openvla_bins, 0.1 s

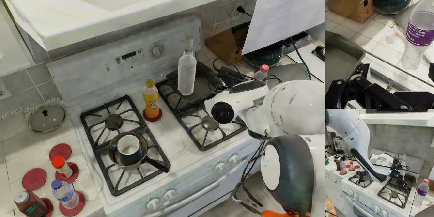R 304 -71 1031, 38 -25 89, 88 39 -27, 86. Camera 959, 0 -61 -79

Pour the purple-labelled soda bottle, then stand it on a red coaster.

133 127 129 127 130 130 254
